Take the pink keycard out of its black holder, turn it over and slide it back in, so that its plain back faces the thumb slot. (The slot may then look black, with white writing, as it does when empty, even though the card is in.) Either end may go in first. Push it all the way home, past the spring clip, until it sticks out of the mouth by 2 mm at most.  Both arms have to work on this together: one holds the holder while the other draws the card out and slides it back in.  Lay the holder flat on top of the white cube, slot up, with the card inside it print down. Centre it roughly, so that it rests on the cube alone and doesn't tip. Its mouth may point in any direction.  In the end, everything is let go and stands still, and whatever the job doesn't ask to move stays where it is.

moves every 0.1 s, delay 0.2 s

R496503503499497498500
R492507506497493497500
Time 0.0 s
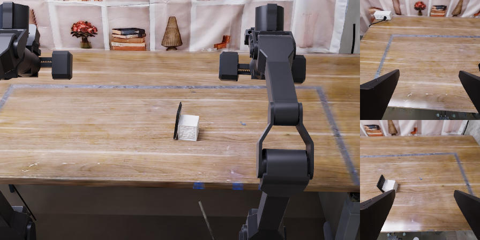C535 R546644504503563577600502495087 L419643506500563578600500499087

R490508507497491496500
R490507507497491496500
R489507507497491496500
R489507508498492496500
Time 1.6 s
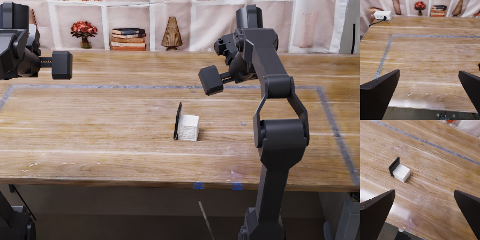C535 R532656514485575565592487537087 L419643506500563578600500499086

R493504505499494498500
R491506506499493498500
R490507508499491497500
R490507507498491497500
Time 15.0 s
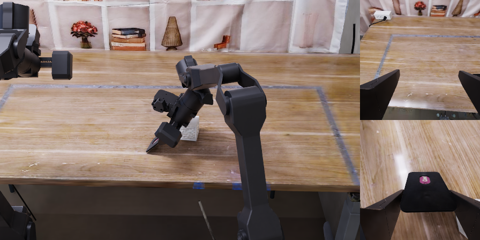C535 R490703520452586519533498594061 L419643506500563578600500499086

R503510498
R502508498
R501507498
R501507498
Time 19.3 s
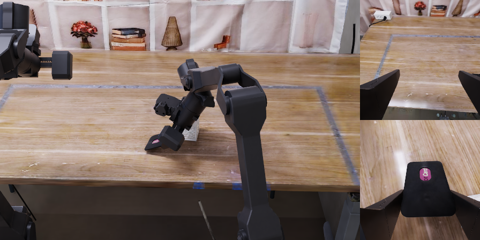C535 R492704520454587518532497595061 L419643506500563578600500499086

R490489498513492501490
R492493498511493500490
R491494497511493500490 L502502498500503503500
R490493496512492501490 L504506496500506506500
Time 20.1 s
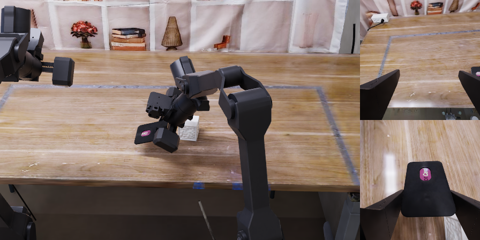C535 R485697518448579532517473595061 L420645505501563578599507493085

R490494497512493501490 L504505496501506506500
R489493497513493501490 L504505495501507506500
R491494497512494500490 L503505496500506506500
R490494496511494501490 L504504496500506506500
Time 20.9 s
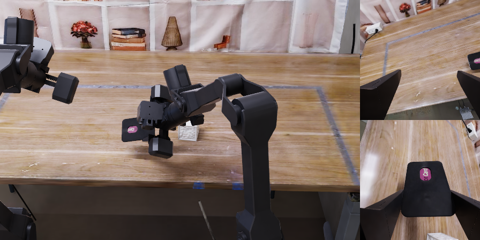C535 R476692515439564546500442582061 L423649501505562578594523476082

R490494497512494501490 L504505495500506505500
R489493497512494501490 L503505496501506506500
R490493497514494501490 L504506496501506506500
R489493496513495501490 L504505496501506506500
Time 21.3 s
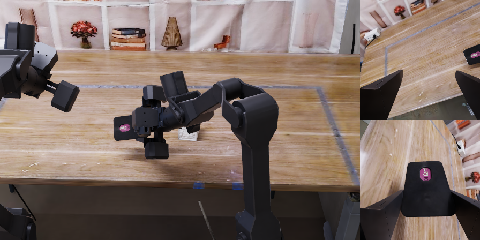C535 R472690514434556551495429571061 L424651499507562578590530469076

R490493496512495501490 L504505496501506506500
R489492496513495501490 L504505496501506506500
R490493497513496501490 L503505496501506505500
R489493496513496501490 L504504496501506505494
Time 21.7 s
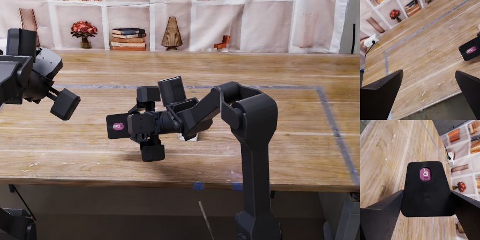C535 R468687513429545554491418557061 L426653498508561578584538461076

R489493496514495501490 L504505495501506506494
R490493496512495501490 L504504496501506506500
R489493496512496502490 L503504496501506506500
R488493496514496502490 L504504495502507506500
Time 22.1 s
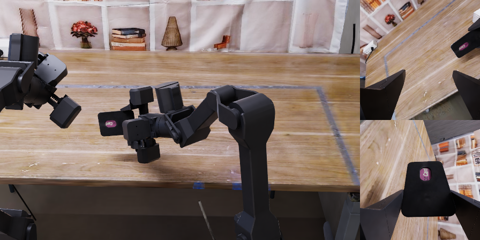C535 R463684511425534557489409539061 L427655496511561578577544455070

R490493496513496502490 L504505496502506506500
R490494496513497501490 L504505496501506506495
R489494496513497502490 L504506496501506506495
R489493495513497502490 L504505496501506506500
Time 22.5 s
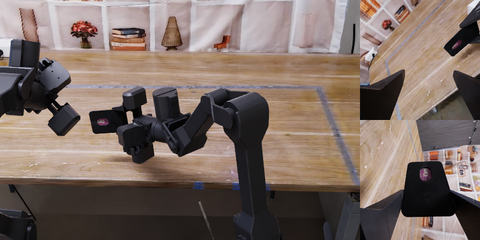C535 R459681510421521557490403522061 L429657494512561578569551449069

R490492496513497502490 L503505498501506506500
R488493495514497502490 L503505498502507506500
R489493495513498502490 L503505498502506505500
R489493496513498502490 L503504499502506505500
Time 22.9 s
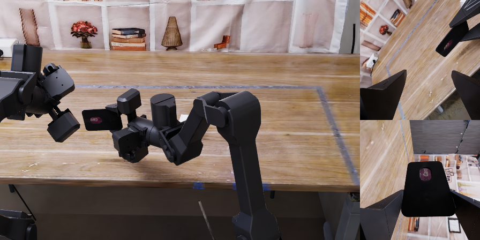C535 R455678508418509557492400504061 L430659493514561578560558445066

R489493496514498503490 L503505500501506506500
R490493496513498503490 L503504500501506506500
R491494496511499502490 L503507503501503504500
R492494497509499502490 L503509506
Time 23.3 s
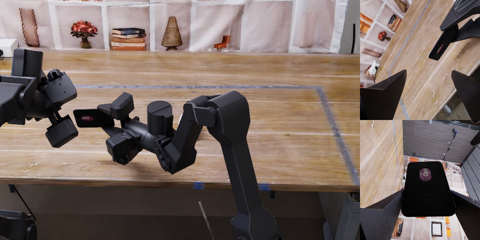C535 R450675506416495554495401484061 L431661493516560578550563441066

R493496498508499502490 L505509507
R494495499508500502490 L503508507
R494496498507500502490 L503508507
R496497497505499501490 L502506505
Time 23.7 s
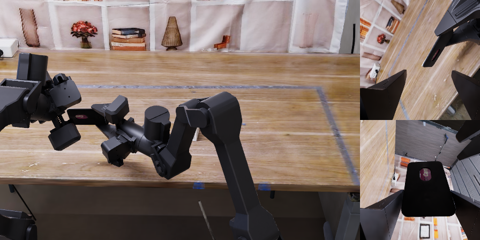C535 R447673505416486552498404472061 L433664495517560578547565440066

L501505505
L502505505
L502505505
L501504505
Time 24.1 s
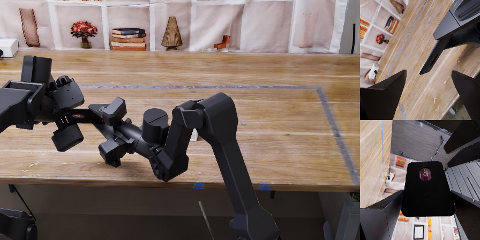C535 R446673505416483551500406467061 L434666497517560578547565440066

L501504505
L501503504
L501503504
L501503503
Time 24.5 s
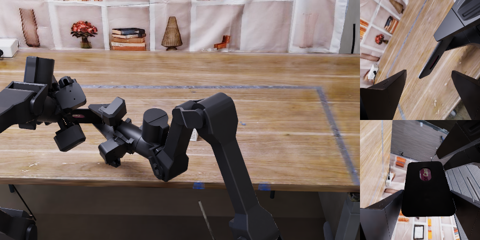C535 R446672505416482551500406467061 L434668499517560578547565440066

L501503504
L500503504
L501503504
L501503503
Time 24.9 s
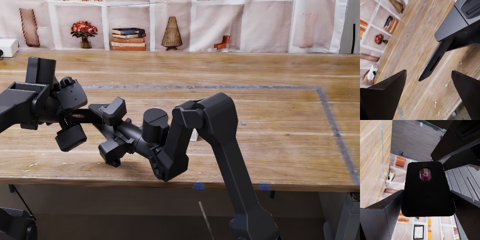C535 R446672505416482551500406467061 L434669500517560578547565440066

L500503503
L500503504
L501504504
L501503503
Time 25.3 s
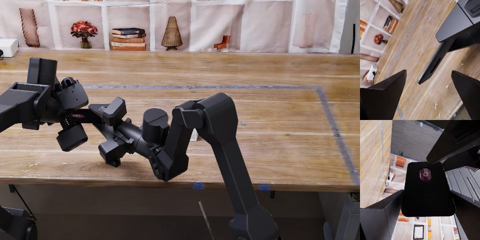C535 R446672505416482551500406467061 L435670502516560578547565440066

L501501501
hold
hold
hold
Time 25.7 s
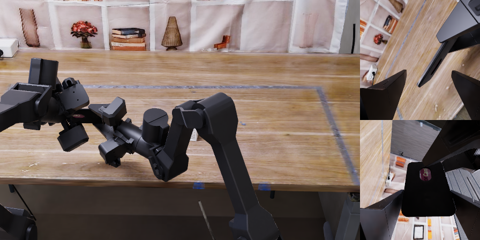C535 R446672505416482551500406467061 L435671503517560578547565440066

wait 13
L501499506
L502497511500500499500
L504495514
L502495513
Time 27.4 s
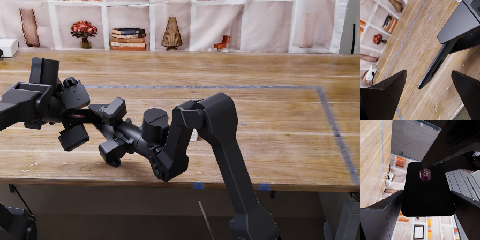C535 R446673505416482551500406467061 L435671504516560578548564440066

L501494512
L496497507
L491498503
L489499501
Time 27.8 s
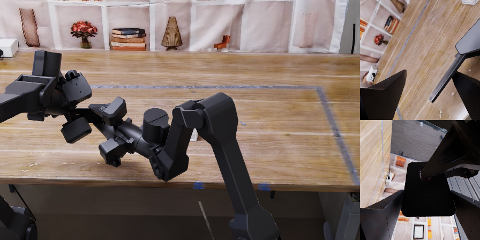C535 R446672505416482551500406467061 L436669509517560578549564440066

L489499501
L493498501
L494498501
L493498501
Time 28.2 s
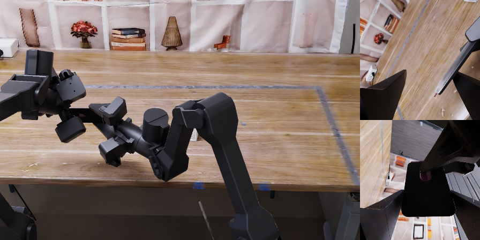C535 R446672505416482551500406467061 L432669509517561578548563440066

L493498501
L494498501
L496499498500500500494
L496500497500500500494
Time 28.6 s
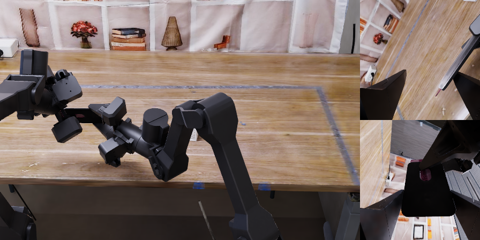C535 R446672505416482551500406467061 L431670509519561577548563439066

L496500496
L496499497
L497501497
L498501496500500501500
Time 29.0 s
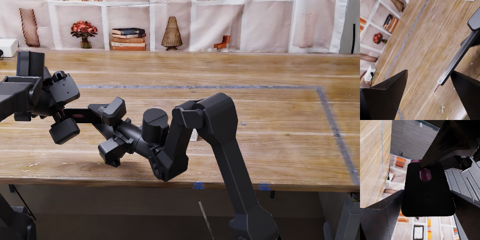C535 R445672504415482550500406467061 L429670508519561577548562439061

L499501496
L500500497
L500500498495506503493
L500501497491511506493
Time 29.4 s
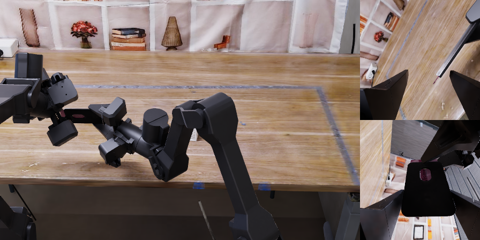C535 R446673505415483551500406467061 L428670507518561577548563439060

L500500497489514508492
L500501497489514507494
L500501497489513507490
L499501497489513507495
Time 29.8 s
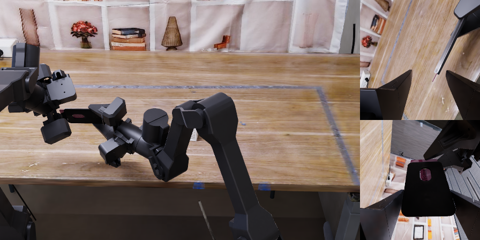C535 R446673505416482551500406467061 L428670505523571566534558426046

L500500497490514507489
L499500497489514507500
L499501497489513508490
L498501497489513508500
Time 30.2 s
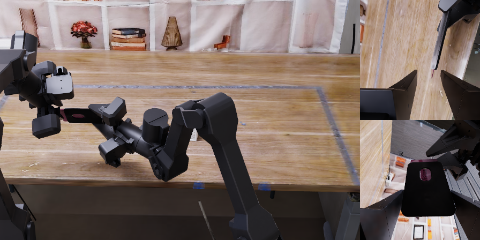C535 R446672505416482551500406467061 L428671504526583550514548413031

L499500498494508504500
L500499499498503501500
hold
hold
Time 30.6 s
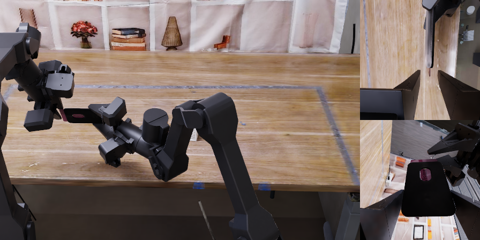C535 R446672505416482551500406467061 L427671503526590536497538407024

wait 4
L502497499500500500490
L503495498500501501490
L503496499501501501485
L501498500501500500488
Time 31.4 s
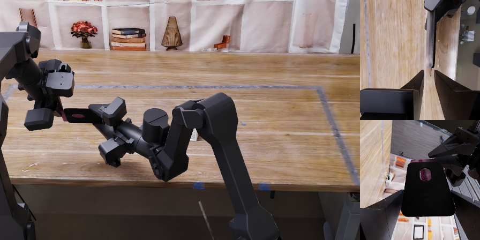C535 R446672505416482551500406467061 L428670503526590536497538407013

hold
hold
hold
hold
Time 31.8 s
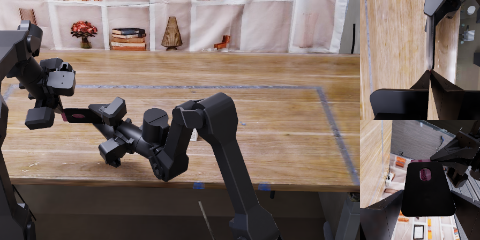C535 R446672505415482550500406467061 L428670503526590536497538408000

L499501499
L498500500
R502500500 L492500500
R504499500 L487500501
R506499500 L485500501
R506499501 L487500501
R506500500 L487499501
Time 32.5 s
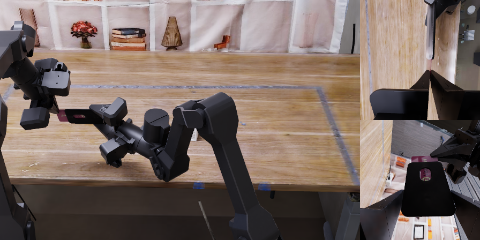C535 R446673504415483550499406467061 L425670503526589536497538408000

R507499500 L486500501
R507500500 L485501501
R505499500 L486501501
R505499500 L486500500
